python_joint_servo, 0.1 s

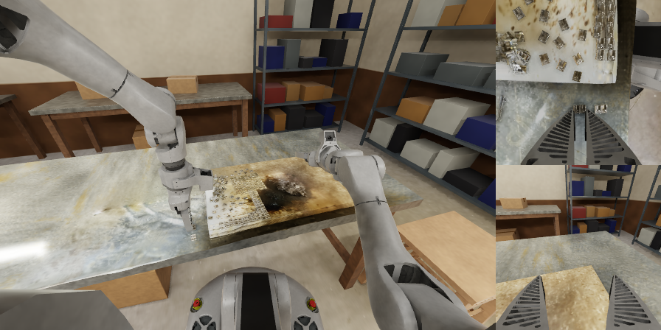R joints -67 -1 1 -102 -1 -54 1, 519 -248 112, 91 -2 -42, -1 -100 2, 119. L joints -39 29 152 -104 -81 39 -25, 209 220 17, -1 0 -100, -96 -27 1, 18. Base. Camera -235 24 547, 84 0 -55, 0 -100 0
right.servo_j([-1.169, -0.017, 0.017, -1.772, -0.014, -0.942, 0.016])
right.gripper.move(0.119)
left.servo_j([-0.684, 0.504, 2.651, -1.821, -1.416, 0.683, -0.429])
left.gripper.move(0.018)
base.move(0.000, 0.000, 0.000)

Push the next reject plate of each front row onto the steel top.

left.servo_j([-0.682, 0.506, 2.652, -1.820, -1.413, 0.680, -0.426])
left.gripper.move(0.016)
base.move(0.000, 0.000, 0.001)
